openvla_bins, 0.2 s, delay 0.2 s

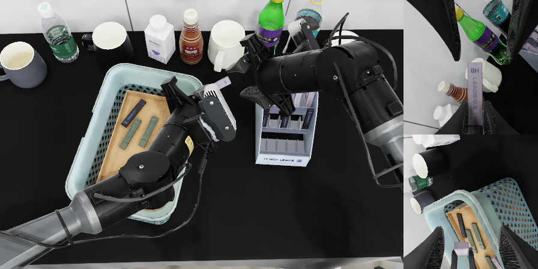R 69 -95 676, -53 -4 85, 51 78 36, 45. L 8 -70 679, 35 -60 72, 49 77 41, 12. Camera 856, 1 -41 -91

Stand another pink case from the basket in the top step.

127 129 128 128 128 128 116 128 128 128 128 128 128 19
